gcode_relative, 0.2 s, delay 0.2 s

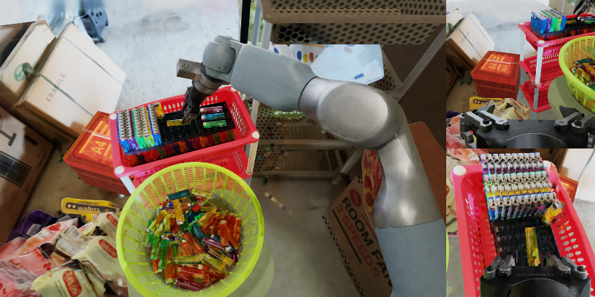R 726 14 698, 26 37 -89, 95 -25 17, 36. L 298 456 720, 76 -29 -59, -37 -93 -2, 104. Camera 132 71 1378, 53 -17 -83, -31 -95 0

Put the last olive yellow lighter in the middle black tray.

T1 G91 G1 X-58.2 Y-9.7 Z-0.9 A0.0 B0.7 C-4.3 S37.1
